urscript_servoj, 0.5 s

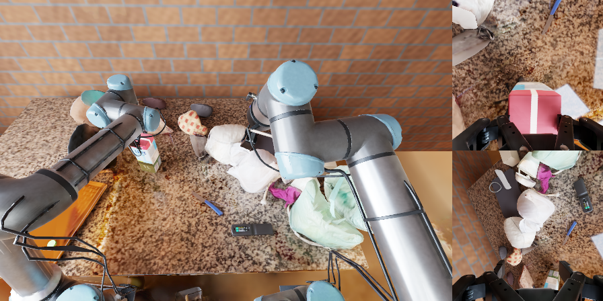R joints 100 -112 93 -103 -89 -59, 407 -134 527, 52 12 -85, -81 37 -45, 87. L joints 73 -74 87 -102 -90 -92, 610 299 237, 0 0 -100, -97 25 0, 64. Camera -75 -48 998, 64 -2 -77, -2 -100 2
servoj([1.7530, -1.9519, 1.6237, -1.8051, -1.5523, -1.0285]) # right
rq_move(2) # right
servoj([1.2680, -1.2934, 1.5124, -1.7862, -1.5684, -1.6141]) # left
rq_move(68) # left

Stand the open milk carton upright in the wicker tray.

rq_move(0) # right
servoj([1.5912, -1.3899, 1.6228, -1.8029, -1.5677, -1.2936]) # left
rq_move(183) # left
